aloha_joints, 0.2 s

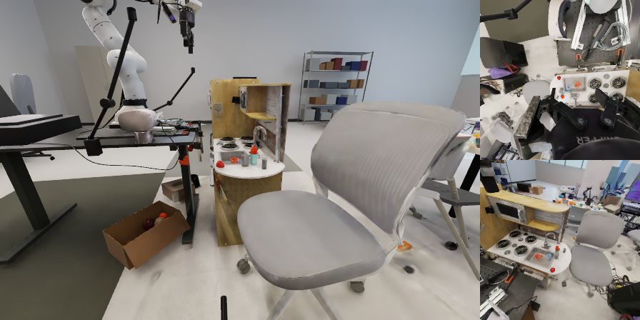R joints -10 -33 -5 -137 -13 104 -7, 354 -150 639, -4 -17 -99, 8 98 -17, 88. Camera 503 -1257 468, 9 93 -35, 100 -10 0
[-0.180, -0.583, -0.086, -2.383, -0.235, 1.819, -0.114, 1.00]

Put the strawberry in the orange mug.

[-0.188, -0.548, -0.088, -2.396, -0.245, 1.867, -0.094, 1.00]
